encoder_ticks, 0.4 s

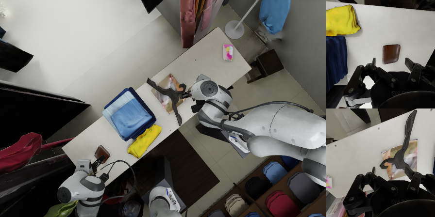R joints -4 -11 23 -155 2 151 38, 413 -220 157, 13 -1 -99, 32 95 3, 87. L joints -11 1 29 -149 -18 151 29, 436 477 116, 10 -11 -99, -10 99 -12, 87. Camera 385 9 1129, 6 -4 -100, -63 -78 0
2006,1922,2314,283,2075,3769,2476,87,1928,2059,2375,358,1843,3769,2374,87

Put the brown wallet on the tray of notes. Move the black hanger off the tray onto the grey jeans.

2002,2178,2344,422,1908,3792,2715,87,1960,2252,2341,481,1677,3732,2495,88
